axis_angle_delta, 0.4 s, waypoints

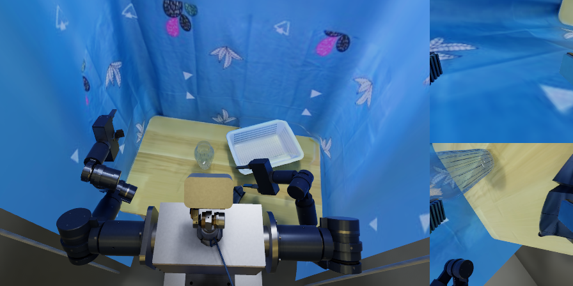R 345 -130 159, 28 73 -62, -58 -38 -71, 91. L 465 405 406, 93 3 -37, -37 1 -93, 92. Camera -171 -23 1284, 53 2 -85, 3 -100 -1

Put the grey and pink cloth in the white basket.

right position: -3.3 3.5 -5.6; rotation: -0.80 0.54 0.27 32.2; gripper: 9.1
left position: 0.1 0.3 -0.2; gripper: 9.1
